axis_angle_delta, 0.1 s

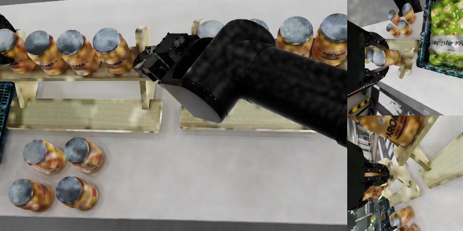R 554 22 153, 43 58 -69, -80 60 0, 0. L 576 303 206, 4 -34 -94, 99 15 -1, 65. Camera 158 -192 853, 35 19 -92, 4 -98 -19

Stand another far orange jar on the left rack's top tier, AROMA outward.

right position: -0.7 -0.3 -1.1; rotation: -0.71 0.69 0.12 1.7
left position: 0.1 0.0 -0.7; rotation: -0.06 -0.96 0.28 0.2; gripper: 5.2
